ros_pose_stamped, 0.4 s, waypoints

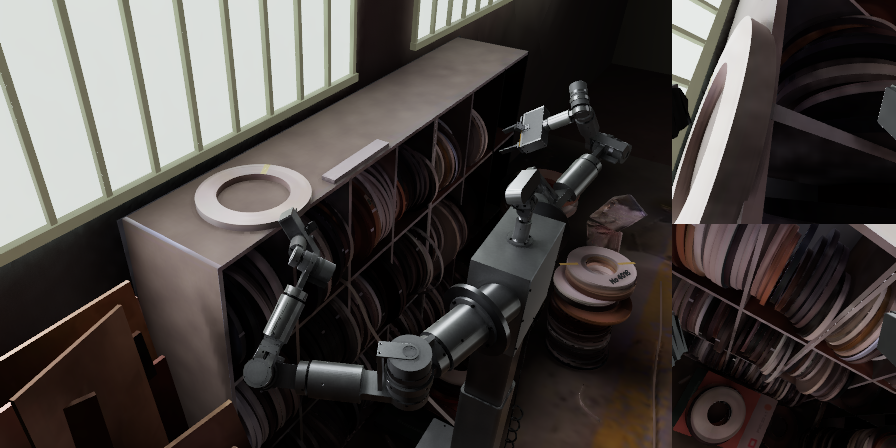R 261 -608 582, 81 -1 -59, 27 -88 39, 96. L 629 196 520, 52 -80 -30, -56 -5 -83, 96. Base. Camera -312 1438 1587, 45 -69 -56, -84 -55 0
right_pose: {position: {x: 0.2608, y: -0.6082, z: 0.5819}, orientation: {x: 0.865, y: 0.216, z: 0.439, w: 0.114}}
right_gripper: {position: 0.0958}
left_pose: {position: {x: 0.6287, y: 0.1963, z: 0.5196}, orientation: {x: -0.421, y: 0.690, z: -0.589, w: 0.016}}
left_gripper: {position: 0.0960}
base: {forward: 0.0000, left: 0.0000, turn_left: 0.000}

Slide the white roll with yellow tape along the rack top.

right_pose: {position: {x: 0.2607, y: -0.6082, z: 0.5820}, orientation: {x: 0.865, y: 0.216, z: 0.439, w: 0.114}}
left_pose: {position: {x: 0.6388, y: 0.1616, z: 0.5158}, orientation: {x: -0.245, y: 0.697, z: -0.664, w: 0.114}}
left_gripper: {position: 0.0959}
